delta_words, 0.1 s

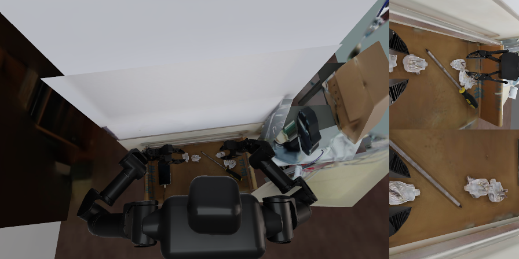R 156 1260 301, -56 83 -3, -5 1 100, 41. L -84 1196 269, 76 64 9, 12 0 -99, 35. Camera 1313, -1 94 34, 100 1 0

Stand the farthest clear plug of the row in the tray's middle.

R left 3 down 10 tipaway 0 close 1 L right 0 tipaway 0 open 1
